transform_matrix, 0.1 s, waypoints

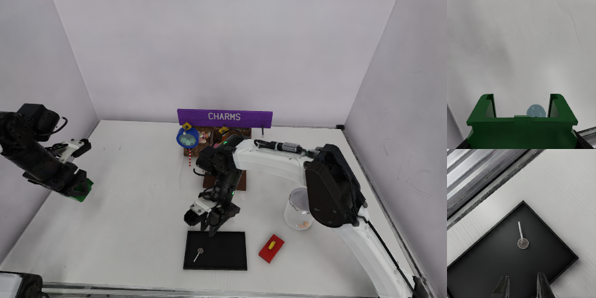R 204 21 68, -49 31 -81, 65 75 -11, 23. L 249 375 180, 25 -8 -97, -33 -94 -1, 74. Camera -163 -11 691, 75 0 -67, 2 -100 2
right matrix: -0.577 0.652 -0.493 0.204 0.582 0.751 0.312 0.021 0.574 -0.106 -0.812 0.068; gripper: 0.023
left matrix: 0.910 -0.335 0.245 0.249 -0.325 -0.942 -0.081 0.375 0.258 -0.006 -0.966 0.180; gripper: 0.074

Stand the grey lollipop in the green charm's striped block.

right matrix: -0.691 0.497 -0.525 0.202 0.402 0.868 0.292 0.031 0.601 -0.009 -0.800 0.069
left matrix: 0.911 -0.330 0.246 0.249 -0.322 -0.944 -0.077 0.375 0.258 -0.009 -0.966 0.180; gripper: 0.068
